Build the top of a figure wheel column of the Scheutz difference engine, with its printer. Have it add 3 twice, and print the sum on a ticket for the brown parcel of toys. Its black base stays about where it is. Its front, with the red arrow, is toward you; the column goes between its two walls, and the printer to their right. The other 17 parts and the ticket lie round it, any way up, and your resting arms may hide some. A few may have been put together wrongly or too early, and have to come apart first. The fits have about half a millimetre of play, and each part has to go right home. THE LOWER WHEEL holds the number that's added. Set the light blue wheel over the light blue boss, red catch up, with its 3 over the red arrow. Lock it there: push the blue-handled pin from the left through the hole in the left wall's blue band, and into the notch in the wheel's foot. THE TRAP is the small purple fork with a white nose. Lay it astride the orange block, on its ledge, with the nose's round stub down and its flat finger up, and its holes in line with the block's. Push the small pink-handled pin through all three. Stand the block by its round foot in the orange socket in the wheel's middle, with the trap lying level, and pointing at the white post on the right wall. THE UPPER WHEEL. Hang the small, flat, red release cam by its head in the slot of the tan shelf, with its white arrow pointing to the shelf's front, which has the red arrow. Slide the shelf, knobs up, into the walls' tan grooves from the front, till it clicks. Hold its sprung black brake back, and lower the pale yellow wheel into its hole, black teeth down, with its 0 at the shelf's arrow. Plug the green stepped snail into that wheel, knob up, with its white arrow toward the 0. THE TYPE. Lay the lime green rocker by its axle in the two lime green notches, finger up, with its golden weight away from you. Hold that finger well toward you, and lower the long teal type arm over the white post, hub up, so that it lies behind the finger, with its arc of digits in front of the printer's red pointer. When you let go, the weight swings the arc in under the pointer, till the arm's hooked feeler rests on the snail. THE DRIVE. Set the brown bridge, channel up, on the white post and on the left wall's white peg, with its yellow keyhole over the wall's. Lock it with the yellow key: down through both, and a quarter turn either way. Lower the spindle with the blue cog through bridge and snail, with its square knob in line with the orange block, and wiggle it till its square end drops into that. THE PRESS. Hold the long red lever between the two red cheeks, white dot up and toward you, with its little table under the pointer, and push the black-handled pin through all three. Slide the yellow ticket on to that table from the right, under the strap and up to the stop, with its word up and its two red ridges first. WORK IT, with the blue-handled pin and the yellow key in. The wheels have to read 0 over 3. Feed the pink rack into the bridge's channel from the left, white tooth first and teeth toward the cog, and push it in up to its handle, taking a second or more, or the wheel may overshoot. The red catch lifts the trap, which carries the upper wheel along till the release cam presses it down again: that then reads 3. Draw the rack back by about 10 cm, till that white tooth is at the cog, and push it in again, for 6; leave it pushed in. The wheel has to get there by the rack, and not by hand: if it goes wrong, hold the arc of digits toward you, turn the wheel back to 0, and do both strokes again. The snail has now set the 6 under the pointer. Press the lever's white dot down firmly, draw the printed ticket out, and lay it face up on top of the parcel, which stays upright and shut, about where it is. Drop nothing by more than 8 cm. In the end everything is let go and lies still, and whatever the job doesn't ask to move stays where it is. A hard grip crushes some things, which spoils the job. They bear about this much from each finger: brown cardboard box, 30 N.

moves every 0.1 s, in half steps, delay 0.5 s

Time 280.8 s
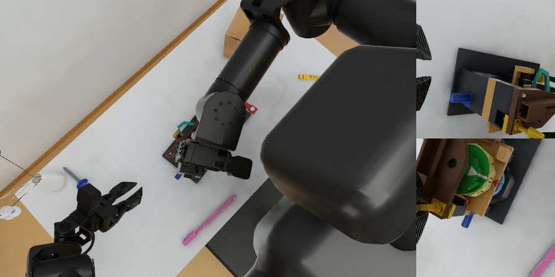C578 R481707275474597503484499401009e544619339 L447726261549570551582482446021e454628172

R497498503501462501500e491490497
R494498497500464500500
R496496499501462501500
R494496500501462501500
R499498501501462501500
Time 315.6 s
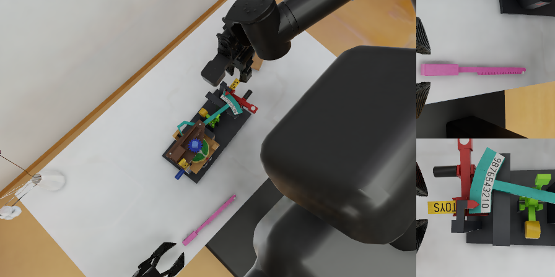C578 R522717345509600497421509561028e586614356 L478749213551571548567501426034e456623165

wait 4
L507512507
L514524514
L510516513
L504514510
L506518508
L510518513
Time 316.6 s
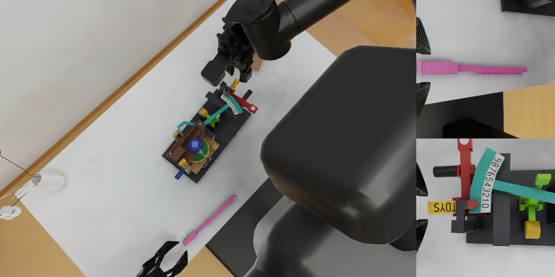C578 R522717345509600497421509561028e586614356 L479751213551571548568501427034e459628167

L506514508
L503512506
L504510504
L506510506
L506510506
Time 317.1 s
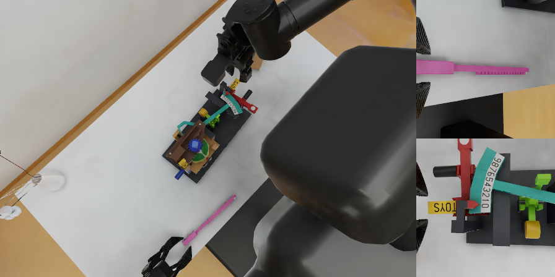C578 R522717345509600497421509561028e586614356 L483755216551571548568501427034e461632169

L506510506
L503506503499500501472
L500504500499500501472
L500500500500502500480
L499500499500502500489
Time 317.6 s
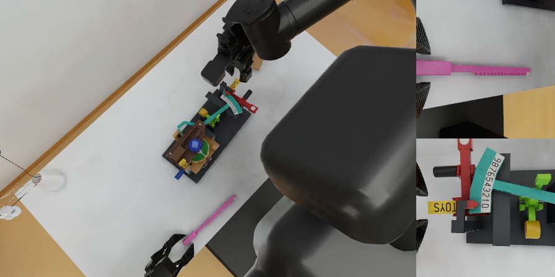C578 R522717345509600497421509561028e586614356 L484758217551571548568501427034e462635171

L499500499500500500489
L501500499500500500489
hold
hold
hold
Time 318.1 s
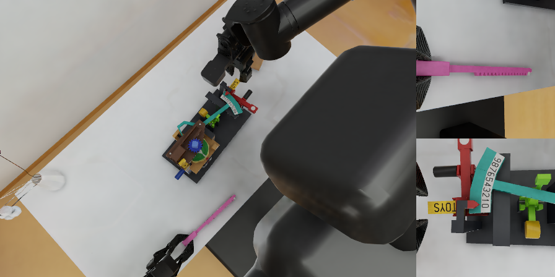C578 R522717345509600497421509561028e586614356 L484759218551571548568501426018e462634170

hold
L500472500
L499446499
L467434468
L438436440
L406434451
L392426479
L390418528503496503490
L395418554503494503490
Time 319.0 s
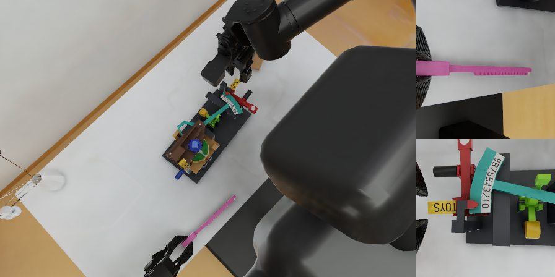C578 R522717345509600497421509561028e586614356 L483750216552571548567501426018e458627166

L407416574503488500490
L407414580503482500490
L415416577504484501490
L421420576503486503490
L456444569501492501490
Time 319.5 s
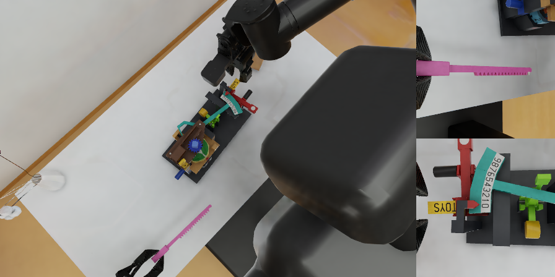C578 R522717345509600497421509561028e586614356 L459731213551571548569500428018e452613163

L487464562504496501490
L502482535
L497490514
L494496503
L496496504
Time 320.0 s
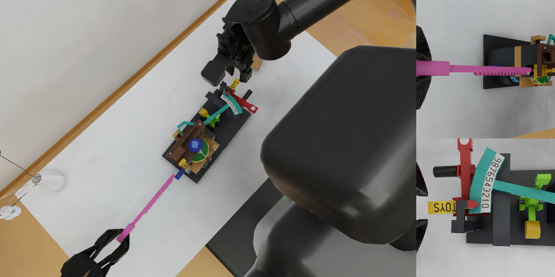C578 R522717345509600497421509561028e586614356 L439713231544571555578500438018e448602162

L496496504
L496496504
L497498503
hold
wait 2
L500500506
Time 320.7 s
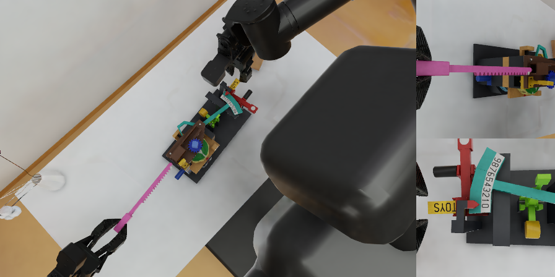C578 R522717345509600497421509561028e586614356 L440711235544570556579501438018e447600162

L502500510497502500490
L502500513
L504500513
L506502506
L504500501
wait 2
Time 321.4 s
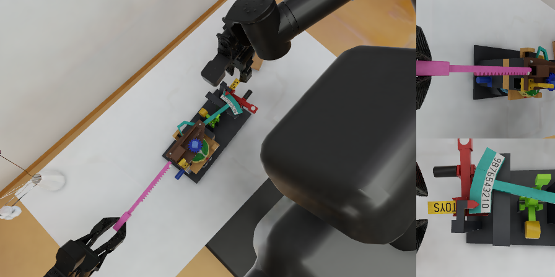C578 R522717345509600497421509561028e586614356 L440711237543571556579500438018e447600162

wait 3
L503500503
L504502504
L504500507
L504500507
L504500507
L503500506
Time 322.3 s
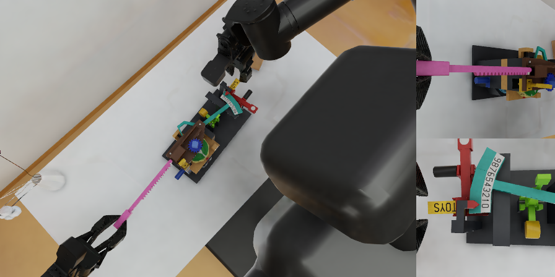C578 R522717345509600497421509561028e586614356 L441711237544571555578500438018e447601162

L504500507
L506500508
L507500507
L506500508
L506500508
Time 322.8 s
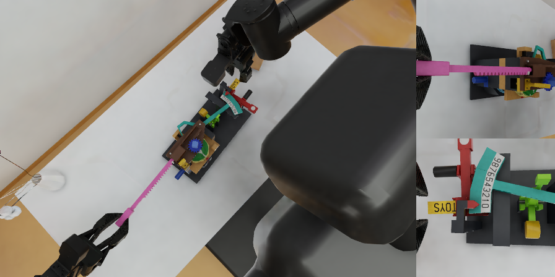C578 R522717345509600497421509561028e586614356 L442711239544571555578500438018e447601162

L506500506
L507500507
L507500510
L506500508
L506500508
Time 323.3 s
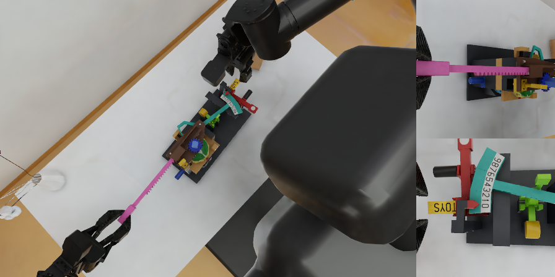C578 R522717345509600497421509561028e586614356 L443711241544571555578500438018e447601162

L507502510
L506502508
L504500504
L503500503
L503500503
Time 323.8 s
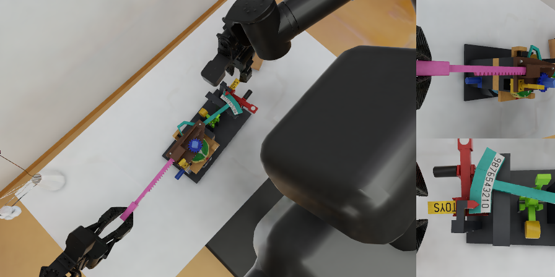C578 R522717345509600497421509561028e586614356 L445711243544571555578500438018e447601162

L503500503
hold
hold
hold
hold
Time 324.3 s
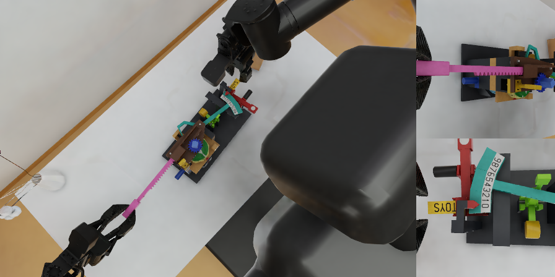C578 R522717345509600497421509561028e586614356 L446711245544571555578500438018e447601162

L506502506
L513504510
L513502512
L514502514
L514502514
L514500514
L513500515
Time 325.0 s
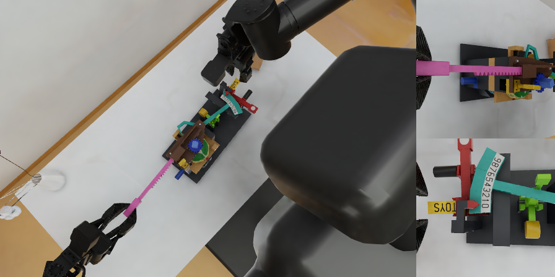C578 R522717345509600497421509561028e586614356 L447711246544571556578501438018e447601162

L514500517
L516498518
L519498518
L522496521
L525494526
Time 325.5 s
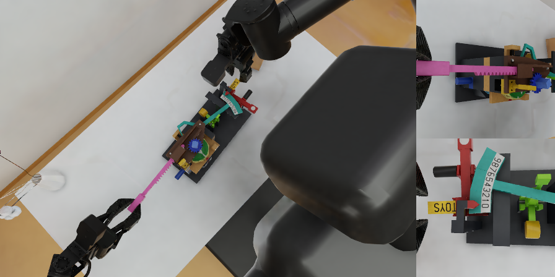C578 R522717345509600497421509561028e586614356 L450711249543571555578500438018e447601163

L529492531504502496490
L533488535507504496490
L536486540508504494490
L523492525
L522492521
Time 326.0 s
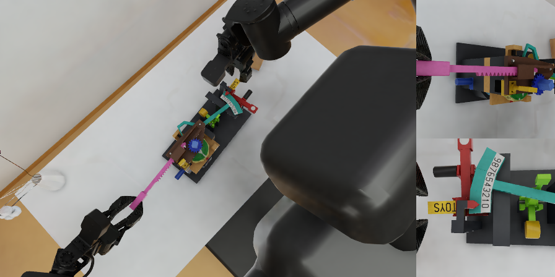C578 R522717345509600497421509561028e586614356 L450712250542574553579500438018e447602163

L523488519504502496490
L519490515504502496490
L520490517504502496490
L523488519506502497490
L524490521504502496490
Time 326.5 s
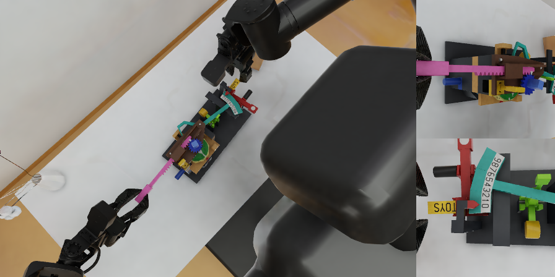C578 R522717345509600497421509561028e586614356 L455711256544572555578500438018e446603164

L524492521
L524494521
L524494521
L527492524
L527492524
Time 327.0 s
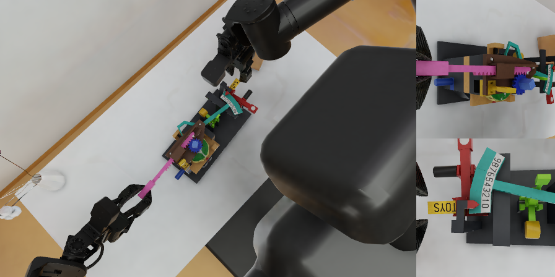C578 R522717345509600497421509561028e586614356 L457710259544570556578501437018e446604164

L526492522
L526492522
L527492524
L527492524
L526492522
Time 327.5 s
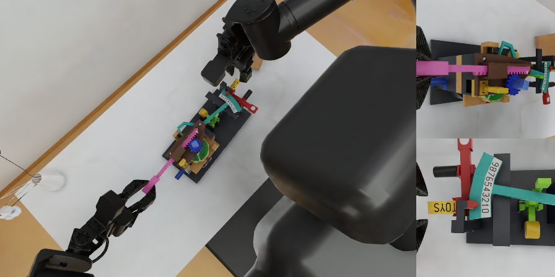C578 R522717345509600497421509561028e586614356 L460710262544570556578500437018e446605165

L527492524
L527490524
L529490528
L533488532506504497490
L527490524
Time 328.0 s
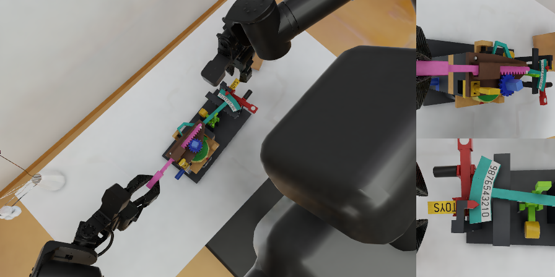C578 R522717345509600497421509561028e586614356 L463710265544570556578500437018e446607166

L524492521
L524494524
L523496522
L520496519
L519496515501500499490
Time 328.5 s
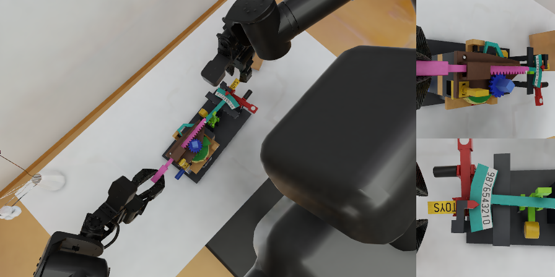C578 R522717345509600497421509561028e586614356 L466710269544570555578501437018e446609167

L517498514
L514498514
L514500514
L511500508
L509498505
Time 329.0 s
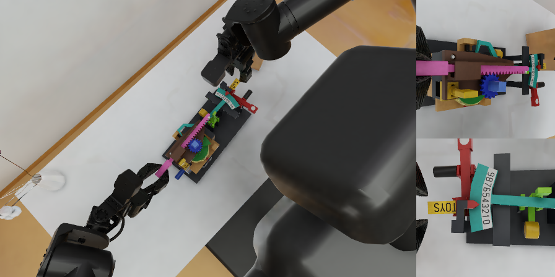C578 R522717345509600497421509561028e586614356 L469710273545570556578501437018e446611169

L509496505
L509496505
L509496505
L509496505
L509496505
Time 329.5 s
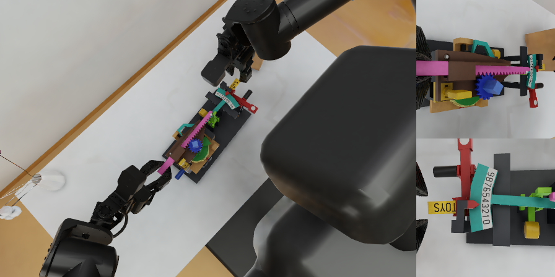C578 R522717345509600497421509561028e586614356 L470710275544570556578501437018e446612169

L509496505
L509498505
L493506490497500500490
L477514475494498503490
L470512462494498503490
L465510455
L467510457
L467510457
L467508457
L467508457
L478508471
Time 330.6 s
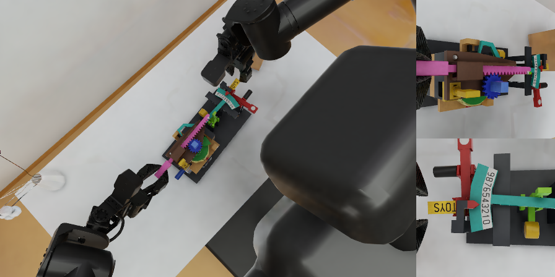C578 R522717345509600497421509561028e586614356 L466711270544571555578501437018e446610168

L481508473
L478508471
L477506469
L484506479
L487508482
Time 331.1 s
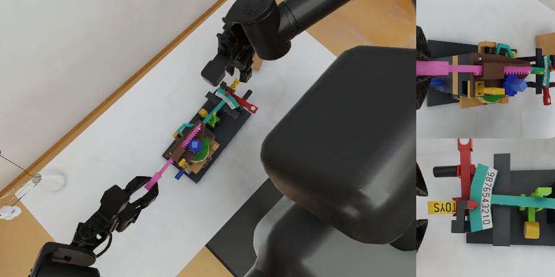C578 R522717345509600497421509561028e586614356 L460711263544571555578501437018e446606165

L487506482
L485506478
L485506478
L488506480
L488506480
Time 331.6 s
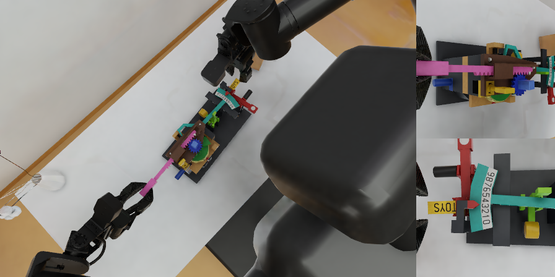C578 R522717345509600497421509561028e586614356 L457711259544571555578501437018e446604164

L490506485
L494506489
L497506492
L497506492
L497506492
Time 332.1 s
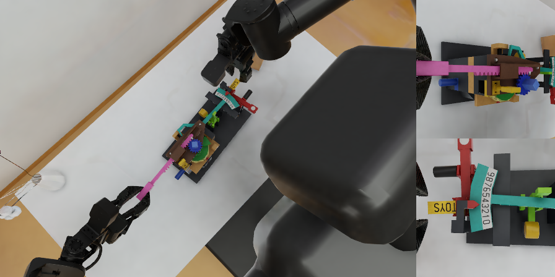C578 R522717345509600497421509561028e586614356 L455711256544571555578501437018e446603164

L497506492
L497506492
L497506494
L499504496
L500502497
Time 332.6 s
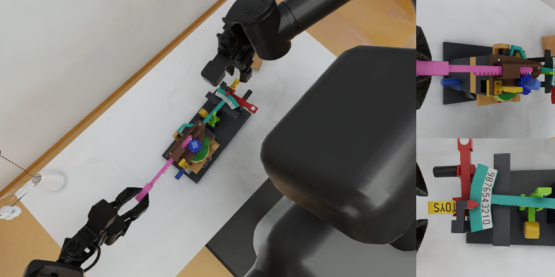C578 R522717345509600497421509561028e586614356 L455711256544571555578501437018e446603164

hold
hold
L506498503501500499490
L510494507
L511494508503502497490
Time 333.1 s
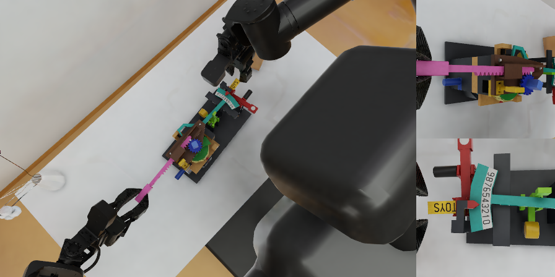C578 R522717345509600497421509561028e586614356 L454711255543572555578500438018e446603164

L516492515
L520492519
L524488524506502497490
L527482529510504496490
L532480533508504494490
L533480535508504494490
L532482533507504496490
L532482533507504496490
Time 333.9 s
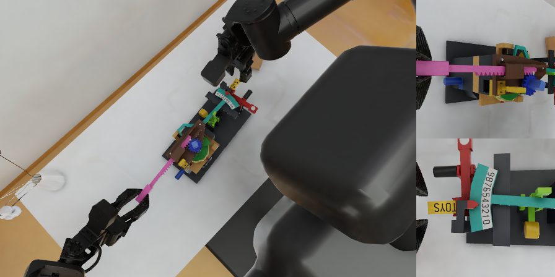C578 R522717345509600497421509561028e586614356 L455712255543572554579500438018e446603164

L530482532507504496490
L532482533506504497490
L533482535506504497490
L536480538508504497490
L500500500500500500490
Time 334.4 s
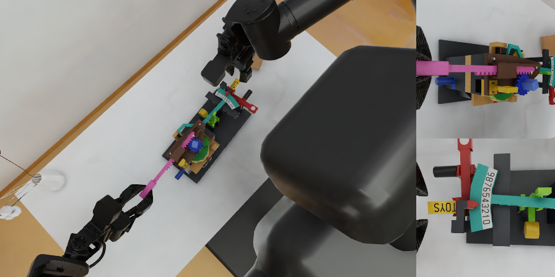C578 R522717345509600497421509561028e586614356 L458712259544571555578500438018e446604164

L500500500
L509498508
L506496508
L507496507
L507496507
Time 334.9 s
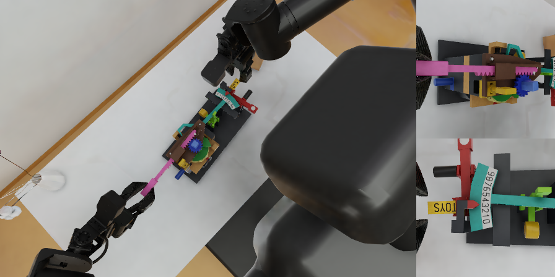C578 R522717345509600497421509561028e586614356 L458712259543573554578500438018e446605165

L510488510506502497490
L514482511508504497490
L517476514510504496490
L519474515511504494490
L523478519508504494490
L526482522507504496490
L529484528506504497490
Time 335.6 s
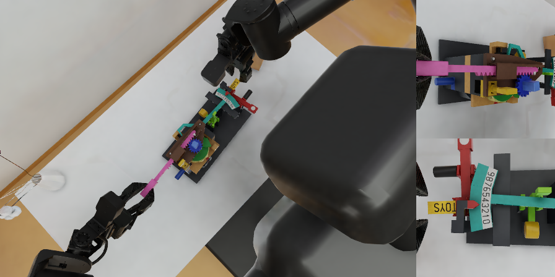C578 R522717345509600497421509561028e586614356 L458712259543572554578500438018e446605165

L532484533506504497490
L532482533507504496490
L532482531507504496490
L532482531506504497490
L533482535507504496490
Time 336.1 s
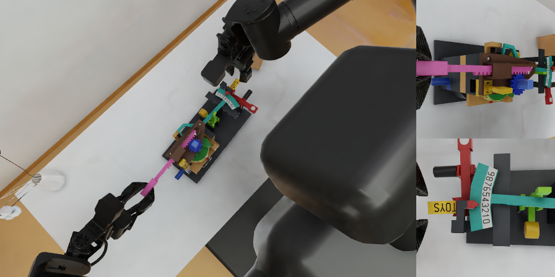C578 R522717345509600497421509561028e586614356 L459711260544571556578501438018e446605165

L532482533507504496490
L532482531506504497490
L533480532506504497490
L532482531507504496490
L533482532507504496490
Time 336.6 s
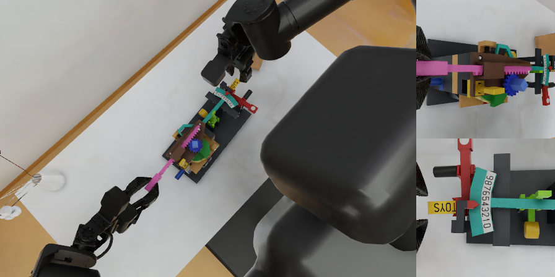C578 R522717345509600497421509561028e586614356 L462711264544570556578501438018e446606165

L530482529506504497490
L530482529506504497490
L530484529506504497490
L529484528506502497490
L529486528506502497490
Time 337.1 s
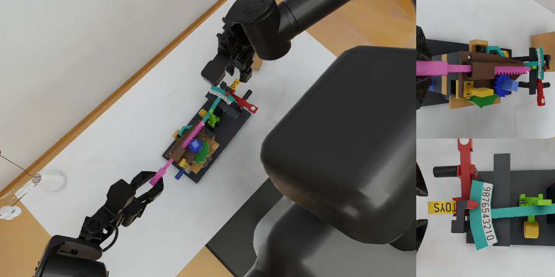C578 R522717345509600497421509561028e586614356 L465710268544570556578501438018e446608167

L526488528
L523488525
L520488519503504497490
L520488519
L519490521501502499490
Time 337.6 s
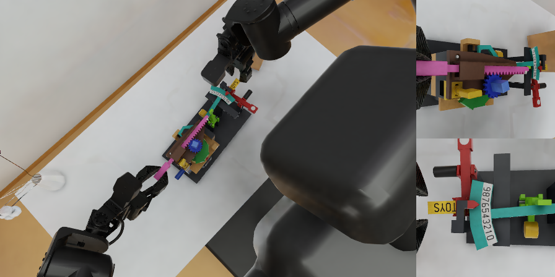C578 R522717345509600497421509561028e586614356 L469710272544570557578501438018e446611168

L519490521
L517488517
L517486517506502497490
L517486517506502497490
L517486517506502497490
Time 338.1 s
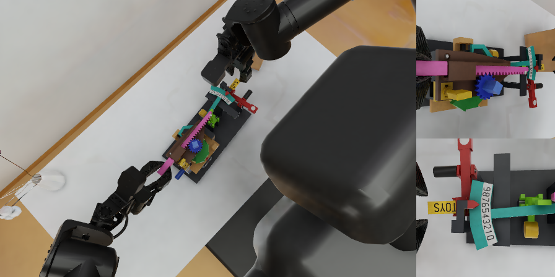C578 R522717345509600497421509561028e586614356 L470711275544570556578500438018e446612169

L517486517506502497490
L517486517506502497490
L517486517506502497490
L517486517506502497490
R512498481496500504477 L512492511504502499490
R522496463495498509477 L507496507503500500490
R541494437488498516484 L507494507503500500514
R552492417481496523500 L509494508503502500512
R562494413478496523500 L500482500501502499509
R565494413478498523500 L490470490
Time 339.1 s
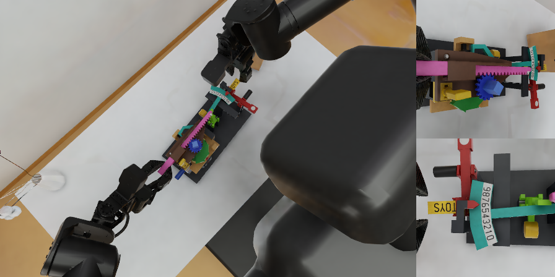C578 R523716343508600496421509560022e590613356 L470711275544571555578500438018e446613170

R548516444486500514500e572494475 L480456483
R532538475494500503500e529514481 L477448481
R512528487 L486464492
R505510491 L496482504
R497500497 L504488510
